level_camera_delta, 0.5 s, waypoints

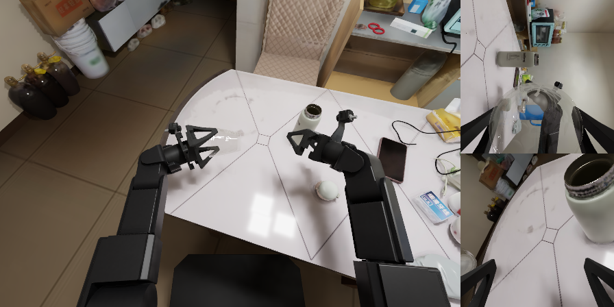R 202 482 328, -47 49 73, 82 56 15, 99. L -47 473 319, 91 0 42, 0 -100 1, 83. Base. Camera 633, 0 86 51, 100 1 0

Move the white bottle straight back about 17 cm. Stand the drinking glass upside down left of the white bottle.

R421494471479480559497 L500500500500500500479 B500500500
